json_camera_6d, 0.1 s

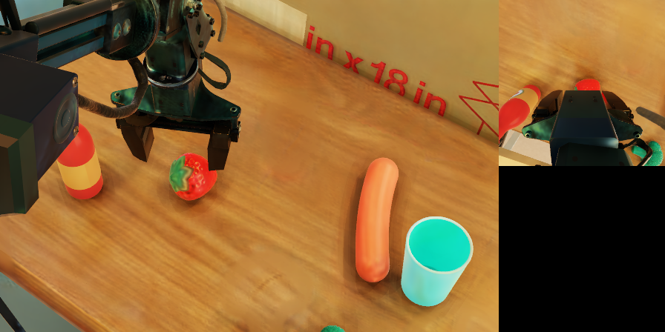R -56 -15 667, 1 58 82, 99 13 -10, 50. Camera 595, 0 -57 -82
{"arm": {"position": [-0.056, -0.015, 0.667], "rotation": [0.159, -0.807, 0.569, 0.987, 0.127, -0.096], "gripper": 0.050}}

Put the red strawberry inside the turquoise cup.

{"arm": {"position": [-0.052, -0.014, 0.667], "rotation": [0.170, -0.805, 0.569, 0.985, 0.136, -0.101], "gripper": 0.051}}
